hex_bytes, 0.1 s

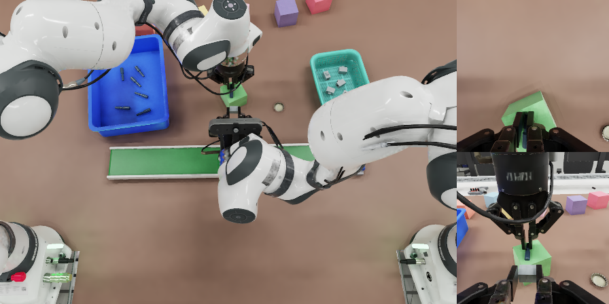R -1 933 450, -3 44 90, 100 1 3, 23. L -9 967 558, -1 100 5, 100 0 4, 8. Camera 1038, -2 94 34, 100 2 0

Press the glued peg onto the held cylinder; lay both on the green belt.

8017FC804800800800FF3800800800800800800FFE
